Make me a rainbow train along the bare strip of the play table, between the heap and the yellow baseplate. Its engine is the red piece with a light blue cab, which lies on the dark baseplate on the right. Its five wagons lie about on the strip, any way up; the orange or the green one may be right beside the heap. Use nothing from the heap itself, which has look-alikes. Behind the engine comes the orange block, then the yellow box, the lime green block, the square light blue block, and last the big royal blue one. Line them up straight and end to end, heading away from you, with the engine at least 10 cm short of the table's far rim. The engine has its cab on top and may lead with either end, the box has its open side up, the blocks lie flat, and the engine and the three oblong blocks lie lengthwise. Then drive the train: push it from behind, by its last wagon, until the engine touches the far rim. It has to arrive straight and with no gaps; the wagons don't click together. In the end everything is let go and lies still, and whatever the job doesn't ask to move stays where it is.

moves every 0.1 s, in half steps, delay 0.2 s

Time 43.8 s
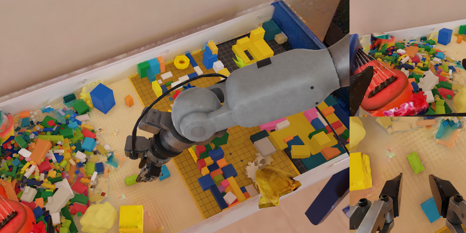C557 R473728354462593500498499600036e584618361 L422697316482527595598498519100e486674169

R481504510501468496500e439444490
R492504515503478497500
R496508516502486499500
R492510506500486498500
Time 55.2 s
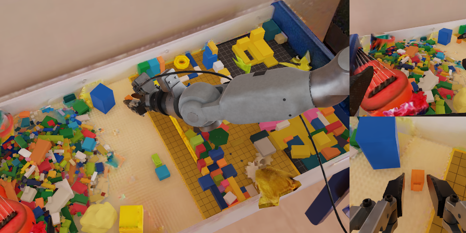C557 R464736415442564550565500576031e585641357 L422697316482527595598498519100e486674169

R500504502500502500469
R500500500500502500469e503510497
R500498500500500500480e505510497
R500498500500500502485
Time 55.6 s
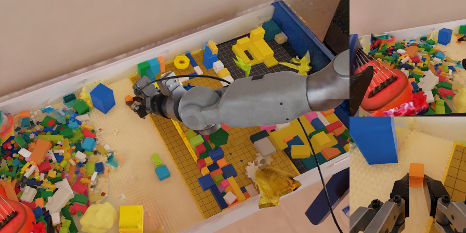C557 R464737415442564550565500576016e584643356 L422697316482527595598498519100e486674169

R500498502500502502485
R500498502500502500485
R503490497504492493490
R502480490510482486490
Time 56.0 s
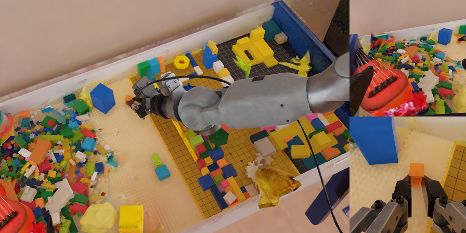C557 R464737415442564551566500575016e585642356 L422697316482527595598498519100e486674169

R504478491515476481490
R503484488517472479490
R505488487518472477490
R507490487518474477490
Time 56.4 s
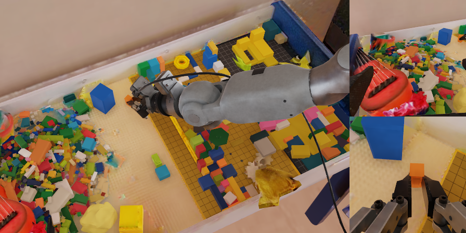C557 R464734413443567547552484584016e585637358 L422697316482527595598498519100e486674169

R501490486517472479490e497474505
R502492484517472479490e495476505
R505492487515472479490
R503492486516472477490
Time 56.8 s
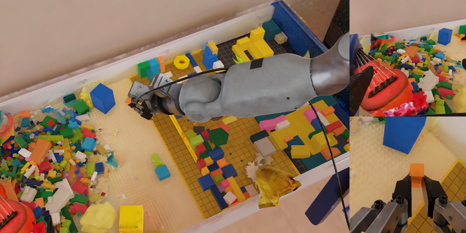C557 R466733410445571545527465590016e583629360 L422697316482527595598498519100e486674169

R503492488518472477490
R502494484518472477490
R505496487518472477490e487476501
R503494486517472479490e490478500
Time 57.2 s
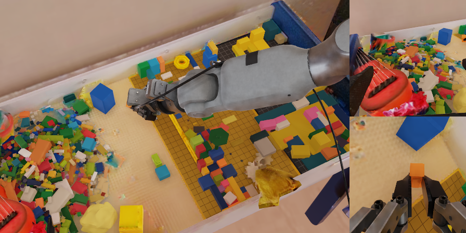C557 R467732408448574543505452588016e580624360 L422697316482527595598498519100e486674169

R503496486515474479490
R504496484518472477490
R503494486518472477490
R508498485518472477490
